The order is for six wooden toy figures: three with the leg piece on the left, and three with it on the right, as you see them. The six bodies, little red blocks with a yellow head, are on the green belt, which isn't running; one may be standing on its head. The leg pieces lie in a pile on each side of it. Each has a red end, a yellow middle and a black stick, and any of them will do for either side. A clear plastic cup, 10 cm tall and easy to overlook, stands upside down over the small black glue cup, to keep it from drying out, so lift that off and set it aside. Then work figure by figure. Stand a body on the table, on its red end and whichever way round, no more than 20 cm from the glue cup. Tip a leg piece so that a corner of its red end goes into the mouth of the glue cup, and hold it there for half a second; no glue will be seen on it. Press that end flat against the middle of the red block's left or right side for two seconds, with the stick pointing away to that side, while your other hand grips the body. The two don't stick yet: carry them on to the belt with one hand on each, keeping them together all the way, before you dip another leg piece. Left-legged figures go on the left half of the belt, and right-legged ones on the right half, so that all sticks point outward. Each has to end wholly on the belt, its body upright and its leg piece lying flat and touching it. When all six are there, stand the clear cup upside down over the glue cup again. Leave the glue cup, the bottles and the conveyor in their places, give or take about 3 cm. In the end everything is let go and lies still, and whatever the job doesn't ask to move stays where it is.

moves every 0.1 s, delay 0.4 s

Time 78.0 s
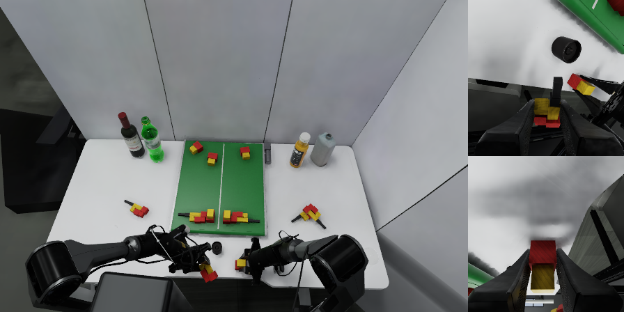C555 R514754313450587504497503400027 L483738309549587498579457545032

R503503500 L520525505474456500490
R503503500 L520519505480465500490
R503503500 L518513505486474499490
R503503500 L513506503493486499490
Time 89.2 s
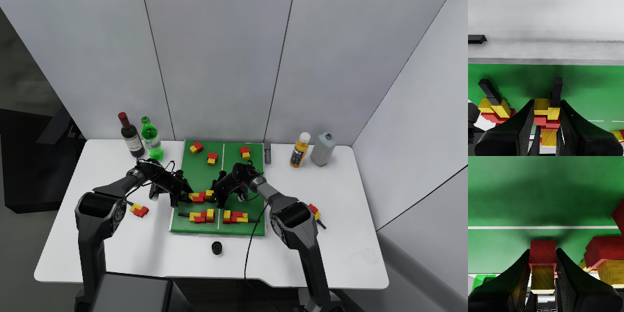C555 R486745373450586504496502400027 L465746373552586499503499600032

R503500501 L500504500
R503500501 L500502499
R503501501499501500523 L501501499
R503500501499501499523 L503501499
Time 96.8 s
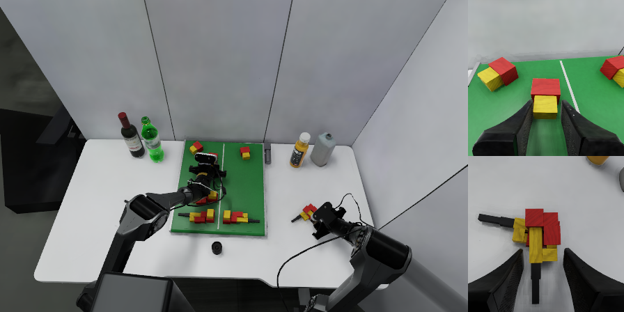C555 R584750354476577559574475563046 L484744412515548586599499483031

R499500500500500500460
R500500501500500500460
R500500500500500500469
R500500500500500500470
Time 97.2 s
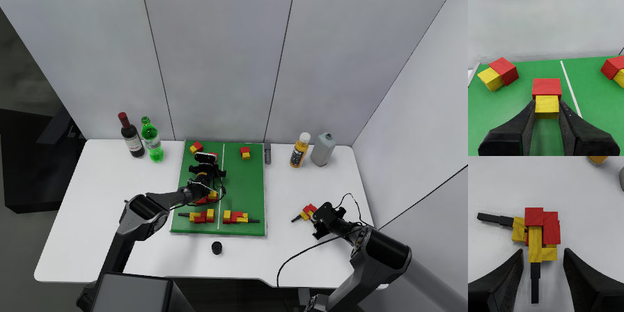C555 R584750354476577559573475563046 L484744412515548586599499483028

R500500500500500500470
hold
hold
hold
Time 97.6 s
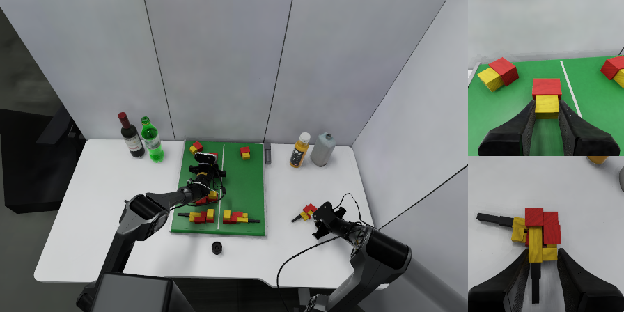C555 R584750354476577559573475563031 L484744412515548586599499483028

hold
R499494500 L500495499
R499488500 L500489500
R496474499502499499490 L498476496498499498490
R493463499504498496490 L498463492497499496490
R473462495509491488490 L495455476493498486490
R455467490512484481490 L492453462490498478490
R435478481512473473490 L487461444483495469490
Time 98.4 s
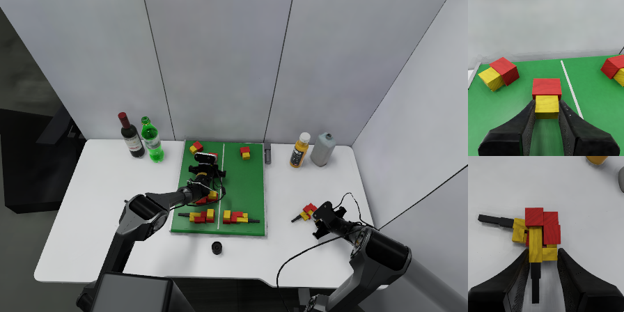C555 R584748354476577559574475563031 L484744412515549586599500483028

R426484476512467468490 L484468433479492463490
R421489472509462468490 L482475426475489461490
R421492471507459468490 L481481423472487461490
R422493472504459471490 L482488421470486464490
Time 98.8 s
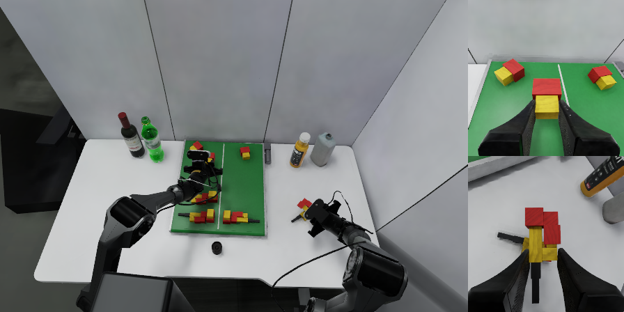C555 R574737354480575563560458568031 L481731403520555581598484486028

R426494475504462473490 L482493420468484464490
R449493485502474482490 L490496447477488475490
R447494484498473483490 L489501447475486478490
R437498480494469482490 L486506441472484479490
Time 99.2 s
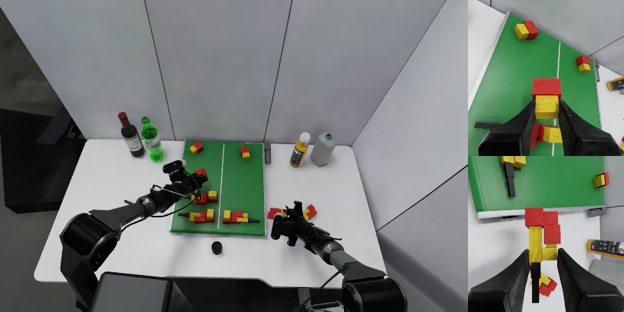C555 R547733346478576561505439579031 L473724378534566567584447510028

R425501474489465483490 L483514427463479477490
R422502472486465485490 L482520423459477478490
R439503475487472490490 L483525425457475482490
R455503479489478494490 L484528428456475486490
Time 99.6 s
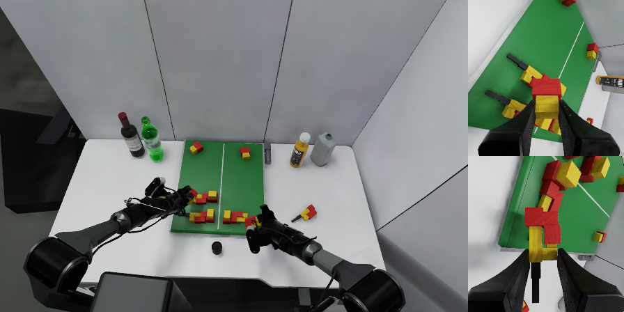C555 R527731341475581553463442572031 L466724358544573552561433543028

R477502487493488498490 L487530438457476491490
R491501494497495499490 L489531446460478494490
R498500498 L493531463470485496490
L496532475479490498490
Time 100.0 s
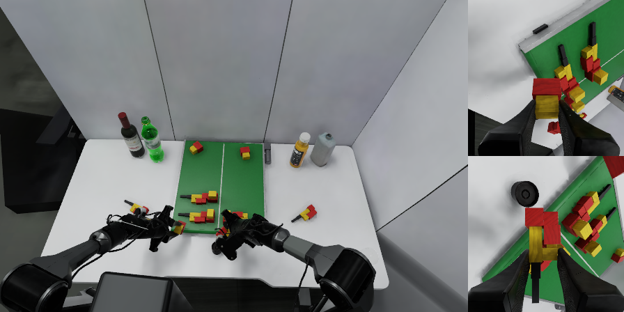C555 R503731334472591531430459559031 L458732334548583529530454584028

L500524488489495498490
L502517497496497498490
L502509502
L501504503
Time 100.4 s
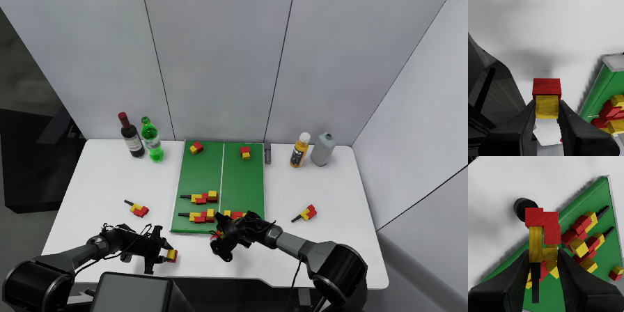C555 R499732332471593525426462555031 L453743317548588504507491599028

L500502502
L500503502
L500502502
L500502502
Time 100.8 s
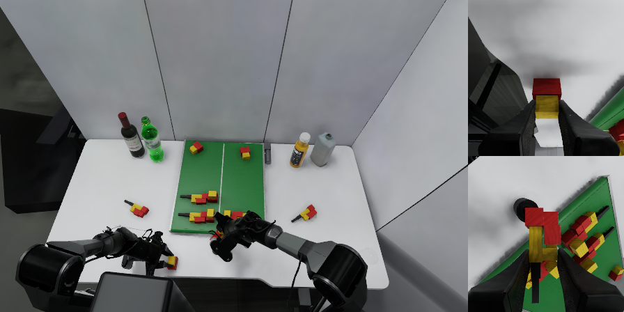C555 R499732332471593525426462555031 L453748315549587500505498600028

L499503502
L500502502
R500504501 L500502501
R500507501 L500502501
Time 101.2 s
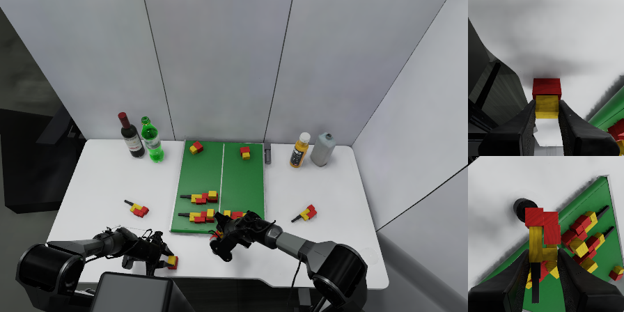C555 R499732332471593525426462556031 L453748315549587500504498600028

R499513501501499500490 L500502501
R499518501 L500502501
R500518500 L500502501
R500516500 L499502501
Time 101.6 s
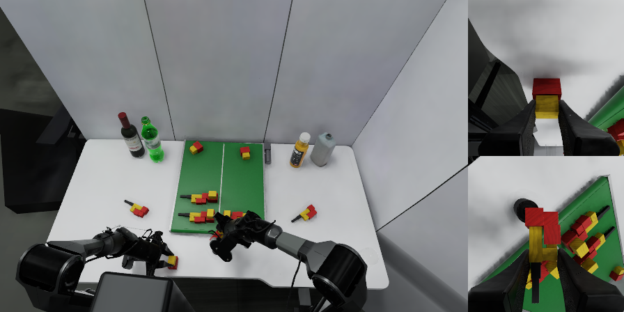C555 R499732332472593524426463556031 L453748315550587500504498600028

R500510500 L499502501
R500506500 L500502501
R500504500 L500502501
R501503500 L500502501
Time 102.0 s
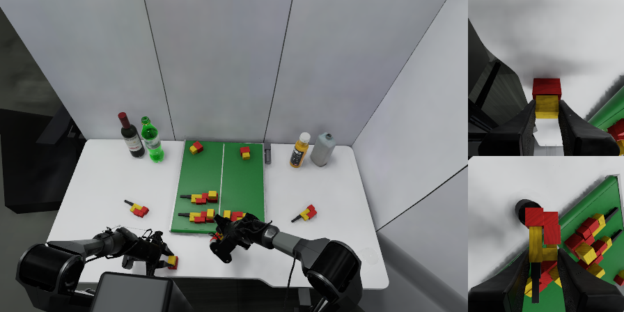C555 R499737332472593524426463556031 L453748315550587500504498600028

R501502500 L500502501
R501502500 L500502501
L499502501
L499502501
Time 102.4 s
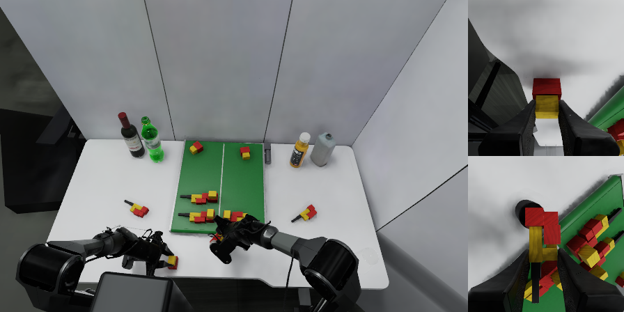C555 R499738332472593525426463556031 L453748315550587500504498600028

L500502501
L500502501
L500502501
L500502501
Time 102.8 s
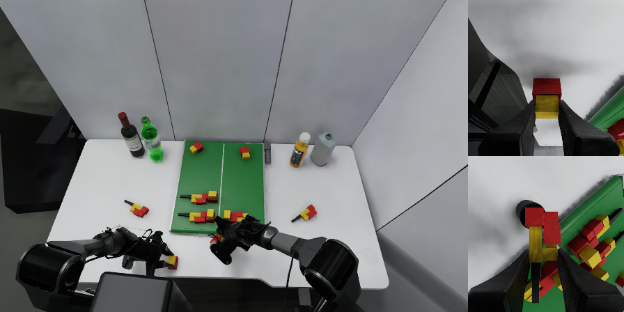C555 R499739332472593525426462555031 L453748315550587500504498600028

L500502501
L499502501
R499494500 L499502501
R499489499500501500490 L500502501
R494481494496506505490 L500502501
R488474489492511511490 L500502501
R477480480483521518490 L500502501
R468489472476529523490 L500502501
R462507466469536523490 L500502501
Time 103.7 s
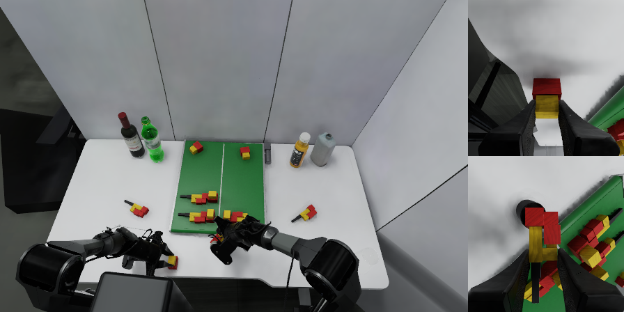C555 R499738332472593525426462555031 L453748315550587500504498600028

R459521465466539521490 L499502501
R462539466465539514490 L499502501
R465549468466538508490 L500502501
R473543476474530503490 L500502501
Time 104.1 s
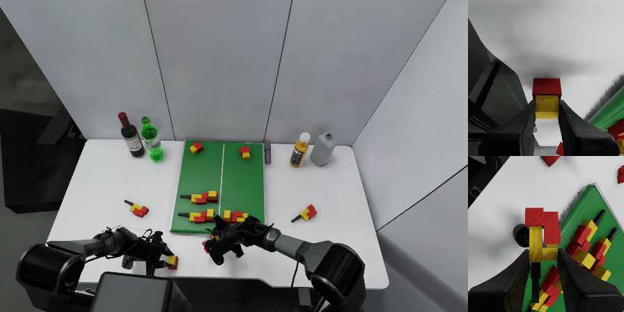C555 R492734326460590517447462576031 L453748315550587500504498600028

R481534483482523501490 L500502501
R487515493491513501490 L500502501
R490503499496507502490 L500502501
R492497501498504502490 L499502501
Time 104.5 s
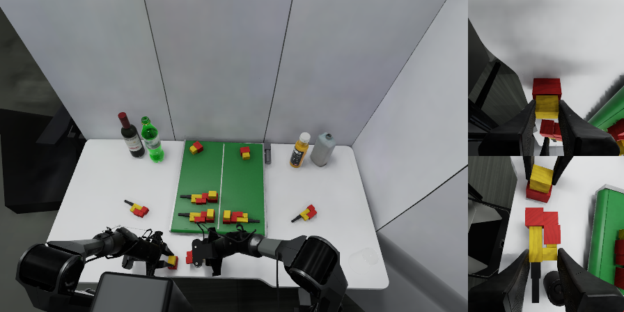C555 R480746315451587504488488599031 L453748315550587500504498600028

R493496501499502502490 L499502501
R494497501 L500502501
R494497500 L500502501
R495497500 L500502501
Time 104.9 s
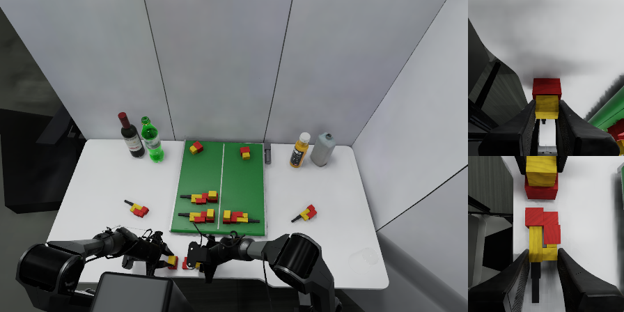C555 R477753312452588502502499600031 L453748315550587500504498600028

R497498500 L500502501
L499502501
L499502501
L500502501
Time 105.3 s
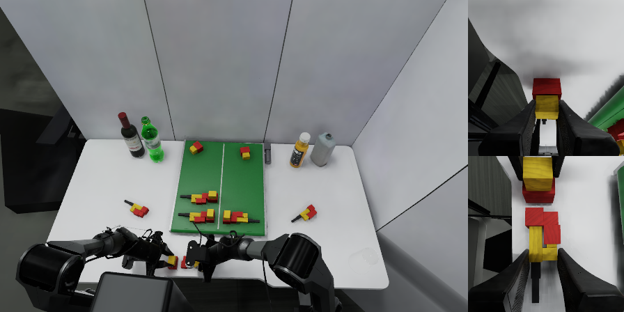C555 R476753312451587502504499600031 L453748315550587500504498600028

L500502501
R499502499 L500502501
R496503500 L500502501
R492503500 L500502501
R489502500500499501490 L500502501
R490500500500499502490 L501501501
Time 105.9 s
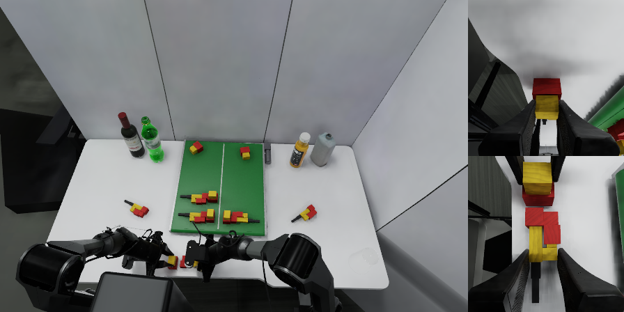C555 R475752312451587503504499600031 L453748315550587500504498600028

R492499500 L502501501499500500490
R495498500
R495498500
R495497500
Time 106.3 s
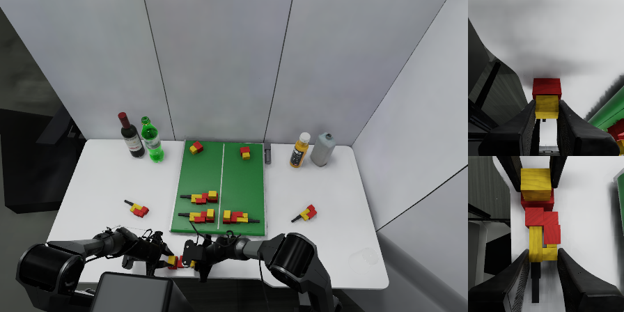C555 R473753312450587502505500600031 L453748315550587500504498600028

R496497500
R496497500
R496497500
R496497500
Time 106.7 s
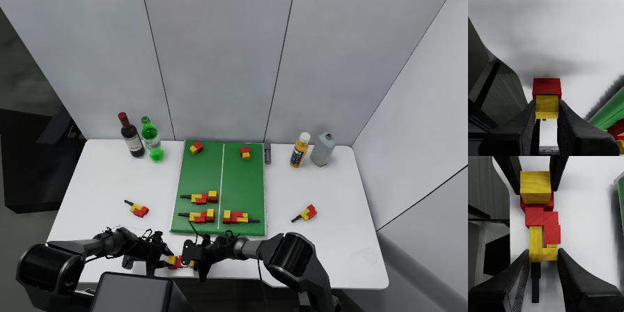C555 R472754313450587502505500600031 L453748315550587500503498600028

R496497500
R496497500
R496497500
R496497500 L501501501
R496497500
R496497500 L501501501
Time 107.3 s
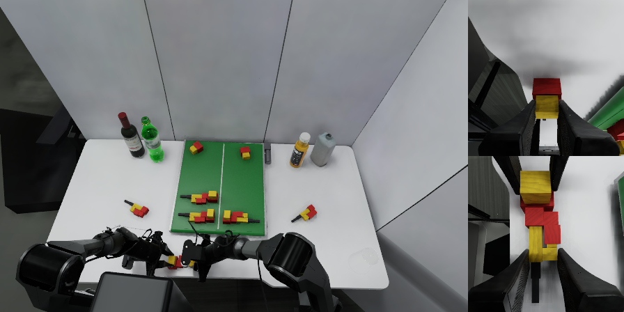C555 R472754313450587502504500600031 L453748315550587500503498600028

R496497500 L501501501
R496497500 L501501501
R496497500 L501501501
R496497500 L501501501
R496497500 L501501501
R496497500 L501501501
R496497500 L501501501
R496497500 L501501501
R496497500 L501501501
R496497500 L501501501
R496497500 L501501501
R496497500 L501501501
R496497500 L501501501
R496497500 L501501501
R496497500 L501501501
R496497500 L501501501
R496497500 L501501501
R496494500 L501498501
R496491500 L502494501
R496483499 L503485501
R497476499 L505476501501502499490
R500468499 L506466501501502498490
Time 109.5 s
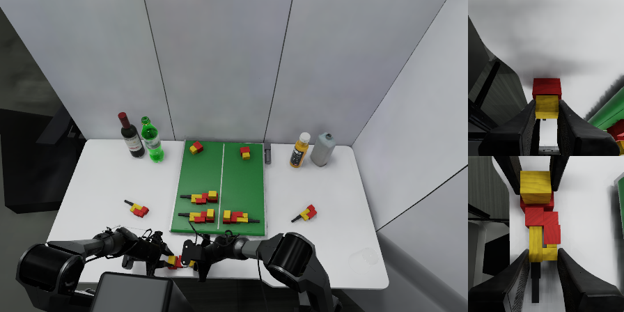C555 R472754313450587502504500600031 L453748315549587500503498600028

R501463498 L506461499500502498490
R501459499 L506457499
R501458499 L506456499
R503460502 L507458502
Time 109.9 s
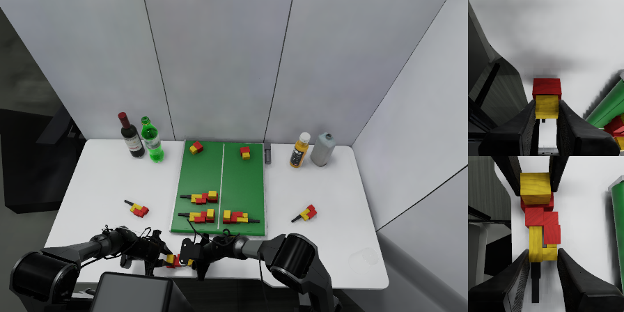C555 R471750313450587502505500600031 L452744315548588501502498600028

R506462505 L509459505
R510469512 L513465512
R514474517 L517470517
R519482523 L521478523
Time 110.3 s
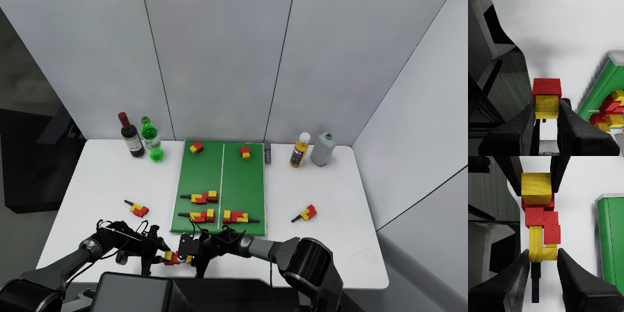C555 R472738312450587501504501600031 L453733315548588500503498600028

R523489526 L525484526501500499490
R525494528 L528489528
R525497528 L529492530
R525498530 L529494531
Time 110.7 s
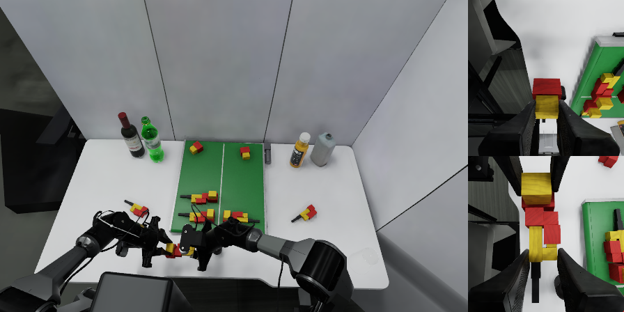C555 R475729316450587501505501600031 L456724319548588501503498600028

R525497530 L529494532
R524497530 L529494532
R524498529 L528494531
R523499529 L528495531
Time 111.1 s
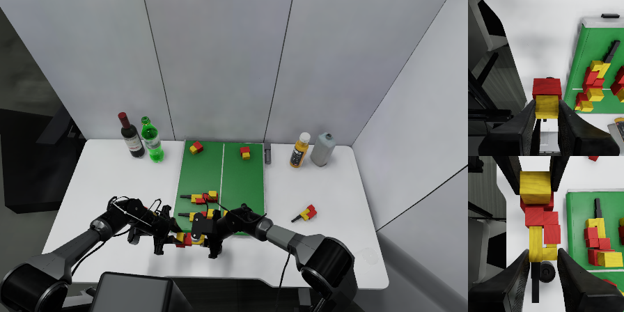C555 R482728325450587501504501600031 L463722327547588499504499600028

R524499528 L528495530
R524499528500499500490 L529495530501501498490
R524499528 L529494529
R523500527 L529494528
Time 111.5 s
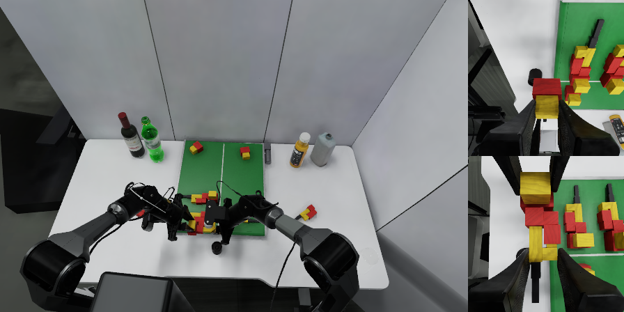C555 R491727335450587502504500600031 L472721337548588500503499600028

R524500526 L529494528
R524500525 L529494526
R523500525 L530493526501501499490
R523500525 L530493526
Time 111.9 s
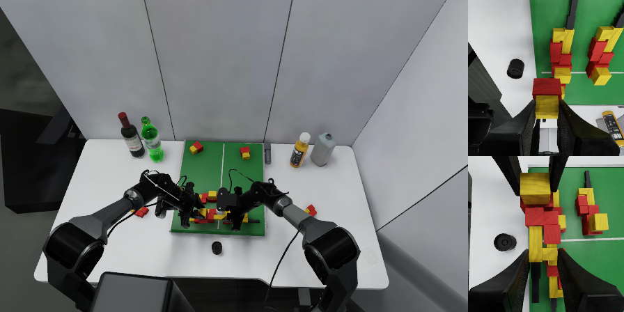C555 R499727346450587503505499600031 L480721348548587501502497600028

R523500525 L530493526
R523501524 L530494525
R522503523 L530495524
R520508520499497500490 L527501521
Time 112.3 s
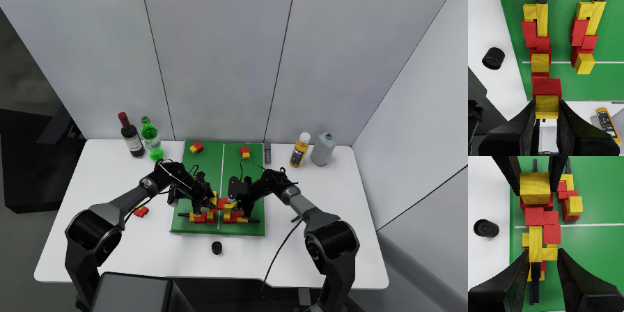C555 R507727356450587504505499600031 L488721358548587502502497600028

R518513517499497500490 L525506518
R513522512499497500490 L521515512
R510528508 L518521508
R506531503 L513525503
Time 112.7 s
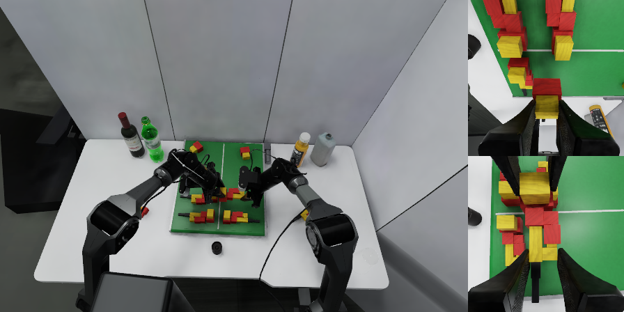C555 R515727365450586504506499600031 L496722367548588502502496600028

R503532502 L511525503
R502528501 L509519502502501497490
R502526498 L508516500501501497490
R501518498 L508509499
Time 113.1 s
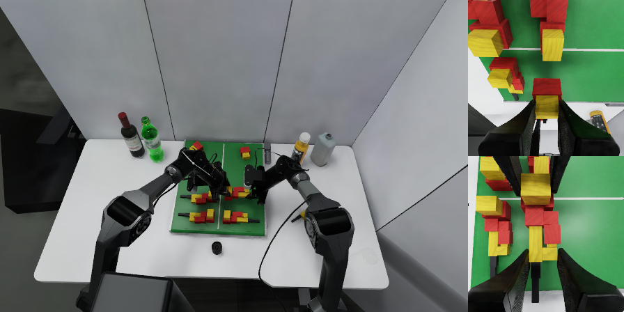C555 R519734369450587501503500600031 L500730371547588500502499600028

R501512498 L508503499
R501507498 L508497499
R501504497 L508495499
R501503497 L507494499
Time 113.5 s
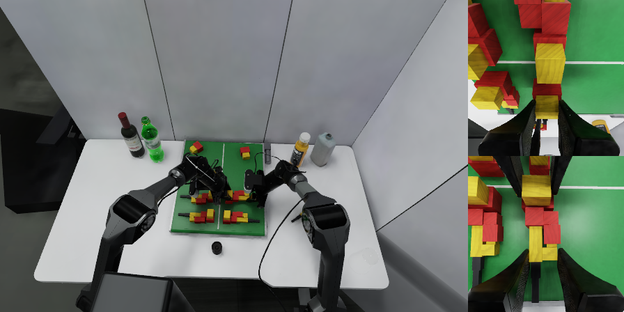C555 R520742370450587501502500600031 L501738372547588500503498600028

R501504497 L507494498
R501503497 L507494498
R501502498 L507494499
L506494500
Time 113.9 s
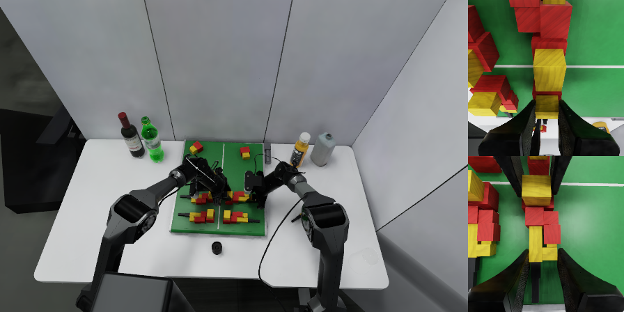C555 R520744370450587501502500600031 L501740372547588501503498600028

L505495500
L505495500
L504495500
L504496500
